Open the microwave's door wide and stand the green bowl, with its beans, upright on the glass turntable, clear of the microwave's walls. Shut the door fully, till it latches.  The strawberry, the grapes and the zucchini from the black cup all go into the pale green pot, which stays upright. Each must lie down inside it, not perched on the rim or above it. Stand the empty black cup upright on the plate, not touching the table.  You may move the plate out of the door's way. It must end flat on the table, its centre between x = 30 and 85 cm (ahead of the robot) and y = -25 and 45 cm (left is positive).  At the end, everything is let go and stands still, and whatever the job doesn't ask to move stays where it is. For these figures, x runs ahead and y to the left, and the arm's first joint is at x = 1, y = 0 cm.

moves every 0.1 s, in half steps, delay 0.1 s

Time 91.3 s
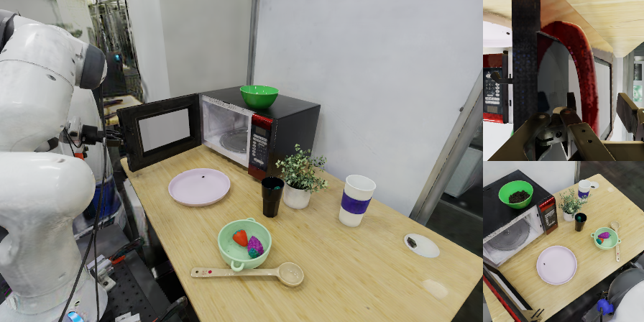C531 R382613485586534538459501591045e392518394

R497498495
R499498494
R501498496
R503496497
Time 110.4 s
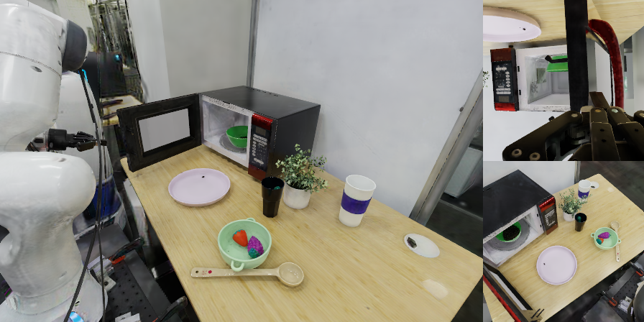C531 R366606468582532547452496588001e388510387

R490542668488510501500
R533542655488508501500
R559544645488506502500
R576542637489504504500
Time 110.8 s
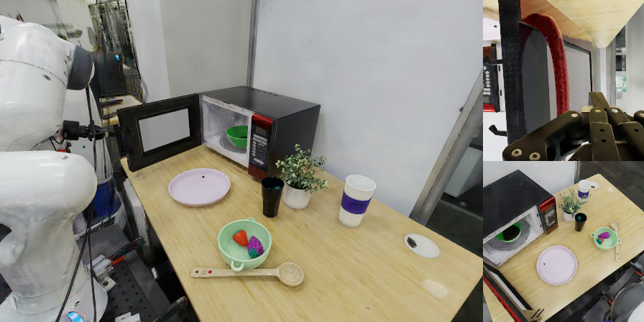C531 R370607490584530544454497589001e386520394

R585540631489504504500
R578538616489502504500
R567538602491502504500
R535536570491500506500
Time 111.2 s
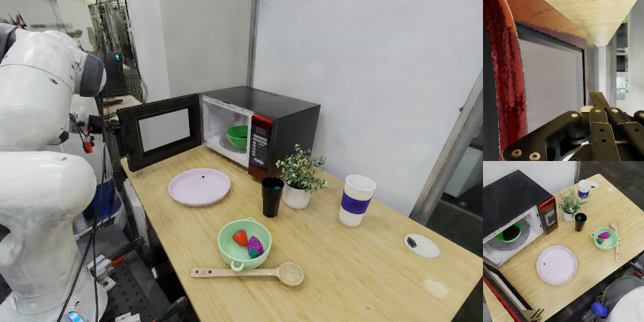C531 R384608506585531543456498590001e390525397

R510536545491500506500
R491534526491500504500
R486530519493498504500
R485530517493498504500
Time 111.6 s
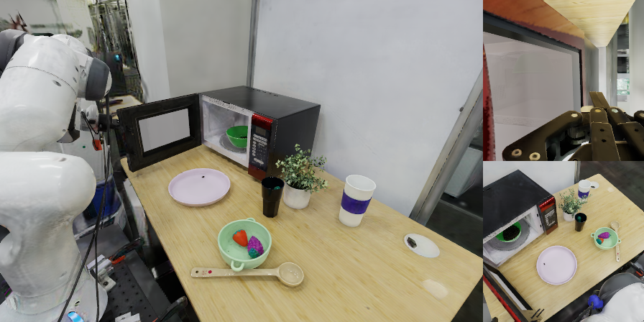C531 R387608509585532542456498590001e391527398

R485528517493498504500
R491524516495500503500
R495514513
R501504512
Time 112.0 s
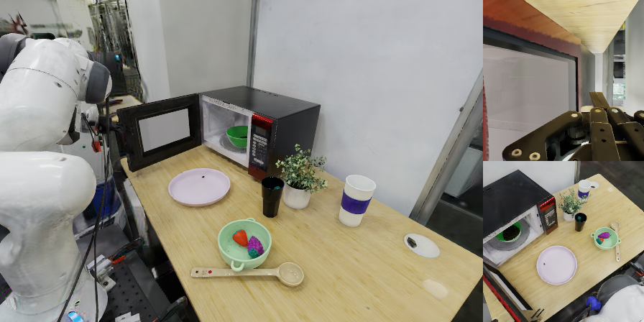C531 R385613510584534542455501589001e390529399

R502496508
R502494502
R502494498
R501498494
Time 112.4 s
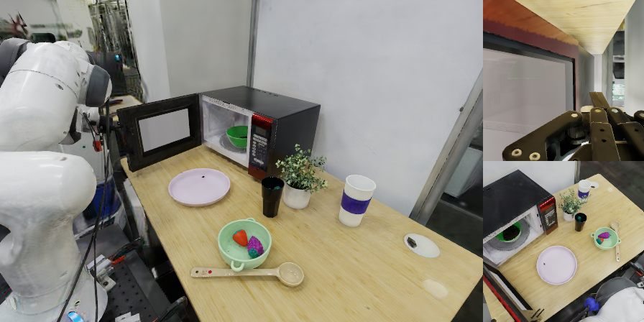C531 R385612512584534542455500589001e390531400

R500500492
R503500493
R503498493
R503496495
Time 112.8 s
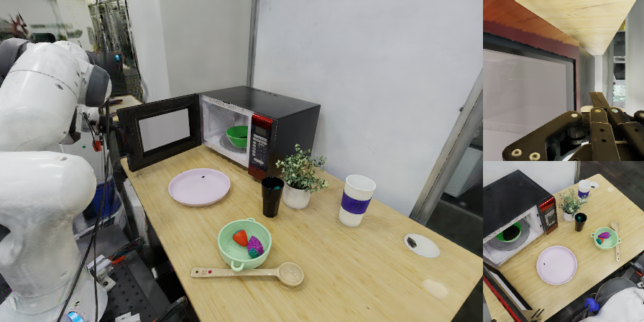C531 R385613512584535542456500590001e389531400

R501496496
R501496496
R502496498
R502496498
R509494484
R514494470
R521496457
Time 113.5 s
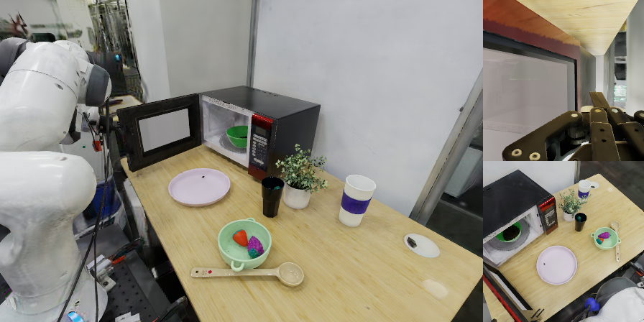C531 R386612511584534541456501590001e390530399

R528496449
R535496444
R539496443
R544496438501498504500
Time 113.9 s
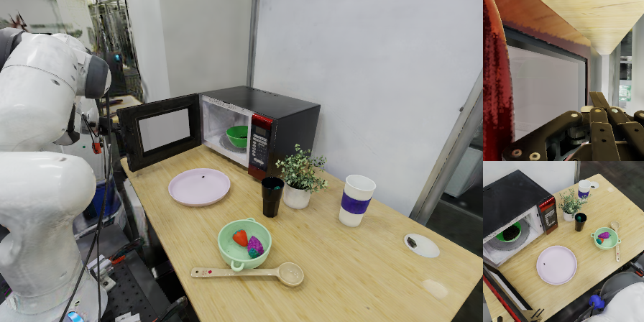C531 R389612504585534541456502590001e392524397

R547498433501496506500
R554498425500496508500
R561496420500494510500
R572494413499494513500
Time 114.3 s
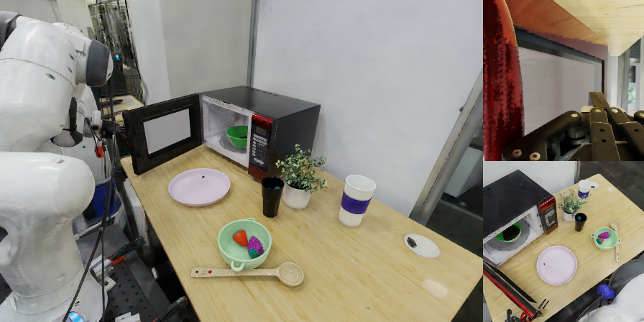C531 R397613495584536540456503590001e398515393

R579492410499494513500
R590490412499494513500
R594488415499492513500
R598488422499492515500
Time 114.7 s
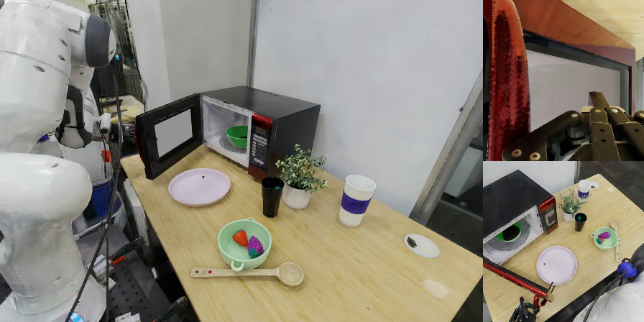C531 R412614483582541540455503589001e405504385

R600486432501490514500
R603484446502490512500
R606484459502488510500
R607486473502486510500
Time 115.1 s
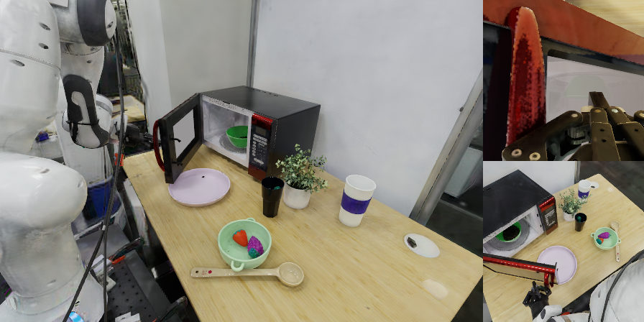C531 R429615473579548538455503589001e412495375

R607486485502486510500
R608488498502486508500
R608488508502486508500
R607490520500486508500
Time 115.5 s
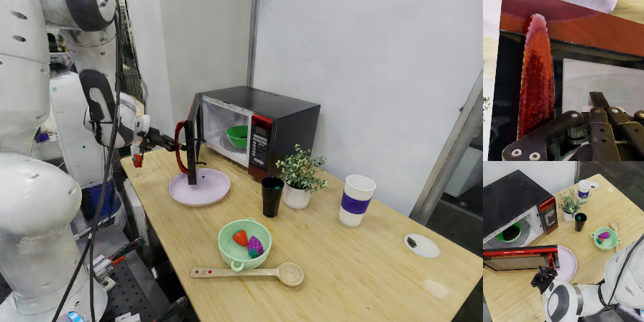C531 R449615469575553539453501588001e417491368

R607490531499484506500
R601490542497484507500
R595492553497484505500
R583492562497486505500
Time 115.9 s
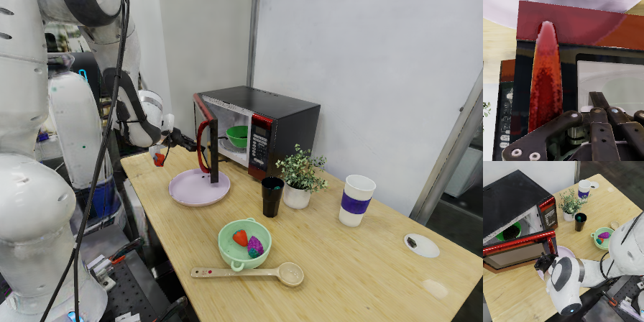C531 R466615468571558540451500587001e423490365

R572496569498486502500
R558504570498486502500
R547512568498486502500
R534514562498486500500
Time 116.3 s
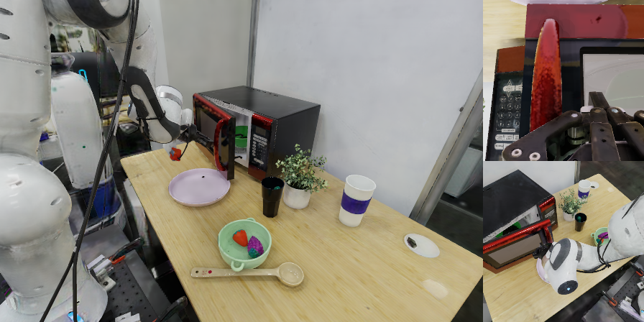C531 R477613472569560540450500586001e427491365

R527514558498488500500
R520512555498488500500
R517510552500488500500
R516510548500490500500
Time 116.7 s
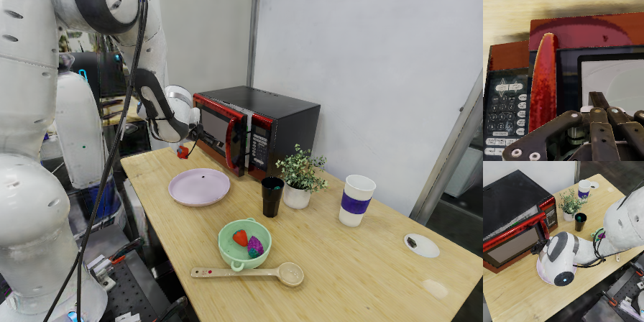C531 R481613475568561541449500586001e430493367

R516510546500490498500
R513510544500490498500
R513510544498490498500
R513510544498490500500
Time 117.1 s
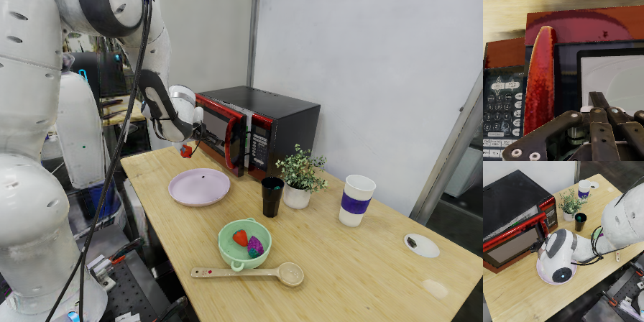C531 R483613477567561541448500586001e431494367

R515510544498490500500
R518510545498490500500
R522512546500492500500
R527510550500492500500
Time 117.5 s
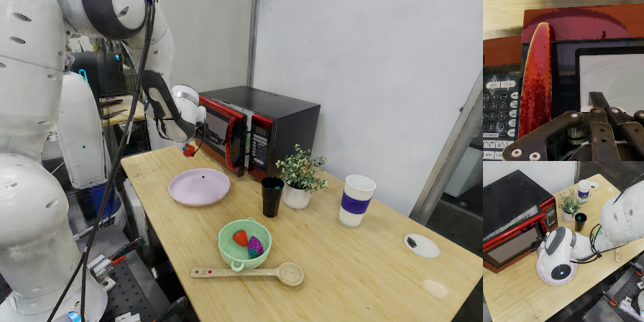C531 R484614478566563542447500585001e432494368

R532510553500494500500
R531508551500494498500
R530506547
R528506545
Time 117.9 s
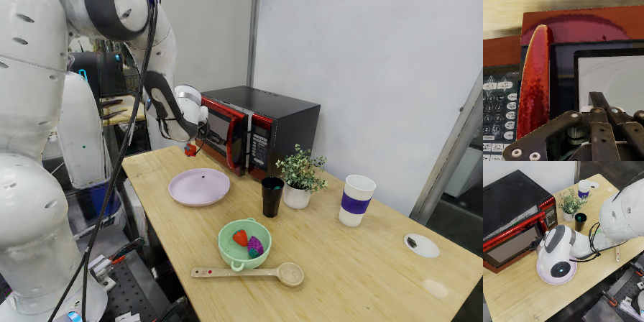C531 R485614479565563542446500584001e433495368

R526506544
R524506544
R521506543
R521506543
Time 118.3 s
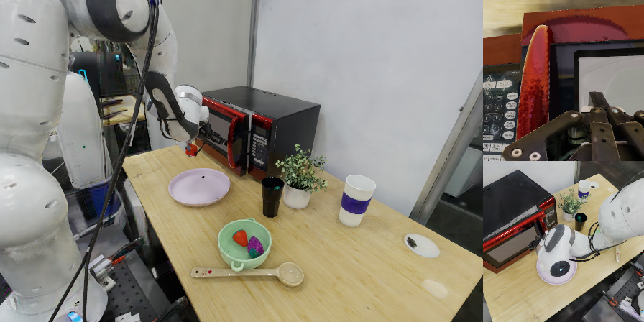C531 R485614480565563542446500584001e433495369

R521506541
R519506541
R519506541
R518506539
R518504539
R516504536
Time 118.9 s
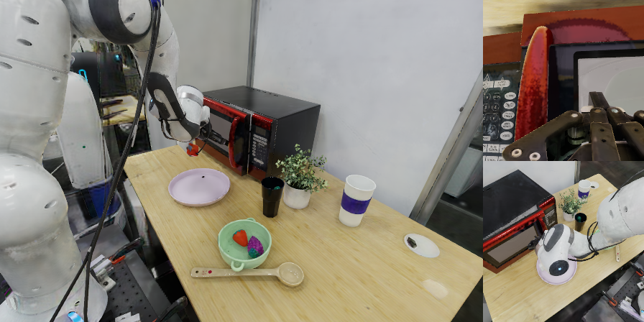C531 R487615481565563542445501584001e434497370

R511502530
R500500520
R491500508
R487498499
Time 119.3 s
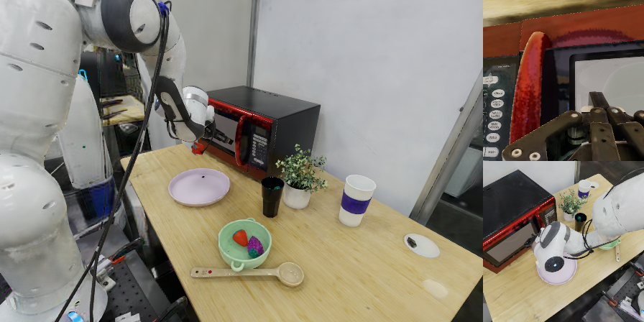C531 R489616486565563543445500583001e436499372

R490496492
R494494489
R498496488
R499496486
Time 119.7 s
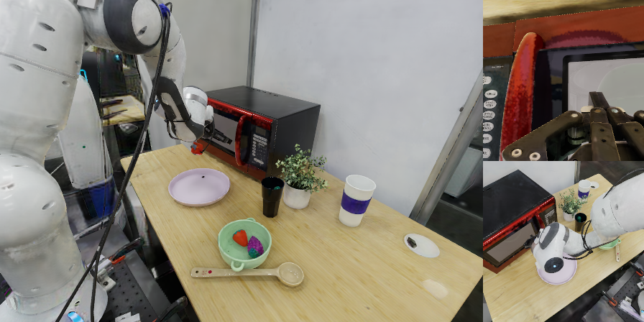C531 R488616486565563544444500583001e437499372

R499496488
R498494490
R498492492
R499490494
